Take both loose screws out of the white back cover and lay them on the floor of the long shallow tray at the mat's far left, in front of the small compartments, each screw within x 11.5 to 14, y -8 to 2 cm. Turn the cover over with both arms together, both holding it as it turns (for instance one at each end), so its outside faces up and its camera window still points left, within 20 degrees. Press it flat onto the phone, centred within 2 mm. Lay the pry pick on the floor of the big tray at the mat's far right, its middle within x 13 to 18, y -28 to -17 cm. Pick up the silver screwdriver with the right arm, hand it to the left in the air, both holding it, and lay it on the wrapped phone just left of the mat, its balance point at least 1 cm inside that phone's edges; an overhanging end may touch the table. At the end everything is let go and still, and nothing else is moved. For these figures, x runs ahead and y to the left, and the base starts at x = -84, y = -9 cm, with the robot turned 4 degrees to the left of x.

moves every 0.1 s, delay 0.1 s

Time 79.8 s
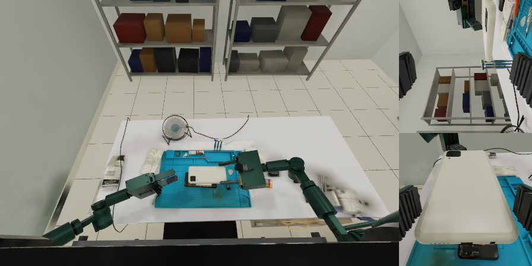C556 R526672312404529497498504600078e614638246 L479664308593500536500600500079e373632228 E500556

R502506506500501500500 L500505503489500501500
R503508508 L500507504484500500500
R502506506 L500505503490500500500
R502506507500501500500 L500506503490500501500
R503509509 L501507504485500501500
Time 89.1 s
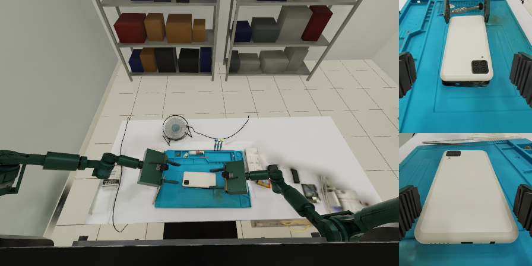C556 R517701314406533504505503600078e602637255 L478688317585553496495500400079e361607297 E500556

R500502499
R500502499
R501502499
R501502499
R501503499
R500502499
R500502499
R501502500
R501502499
R501502499
R501502499
R500502499
R500502499
R501499499
R501495499
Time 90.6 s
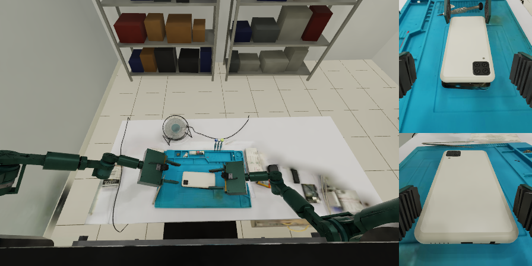C556 R516700314406533505505500600078e601637254 L478688317585553496495500400079e361607297 E500556

R499493500
R498492501499500499500
R496493504
R494494505499501498500
R493495506
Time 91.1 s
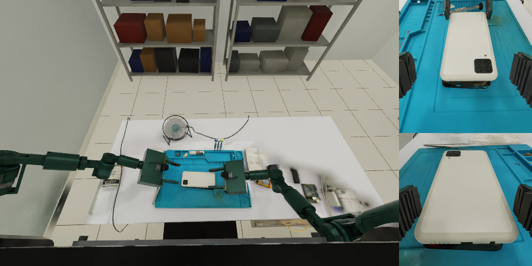C556 R516698314406535504505502600078e602637252 L478688317585553496495500400079e361607297 E500556

R494497505499501499500
R495498504
R495497505499501499500
R497498503
R497499502
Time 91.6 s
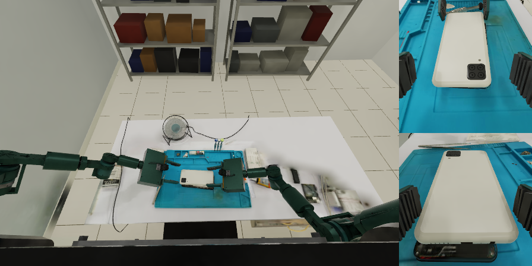C556 R513697316407537505507504600078e601637253 L478688317585553496495500400079e361607297 E500556

R496499503499501499500
R496498503
R497498503
R497499503499501500500
R498499502
